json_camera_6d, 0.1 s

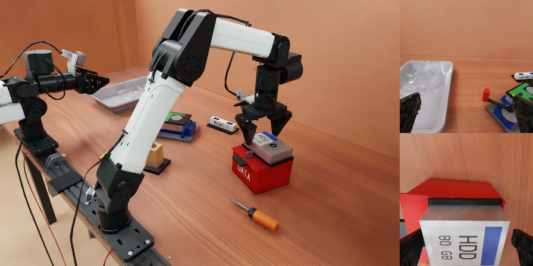R 170 8 806, 2 86 50, 87 -26 41, 91. L -343 -190 1002, 76 -24 60, 65 35 -68, 91. Camera 521, 0 -87 -50
{"right": {"position": [0.170, 0.008, 0.806], "rotation": [-0.489, -0.429, 0.759, 0.872, -0.261, 0.414], "gripper": 0.091}, "left": {"position": [-0.343, -0.190, 1.002], "rotation": [0.050, -0.907, -0.418, 0.648, 0.348, -0.678], "gripper": 0.091}}

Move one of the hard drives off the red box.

{"right": {"position": [0.165, 0.017, 0.808], "rotation": [-0.489, -0.427, 0.760, 0.872, -0.236, 0.428], "gripper": 0.091}, "left": {"position": [-0.343, -0.190, 1.002], "rotation": [0.050, -0.907, -0.418, 0.648, 0.348, -0.678], "gripper": 0.091}}
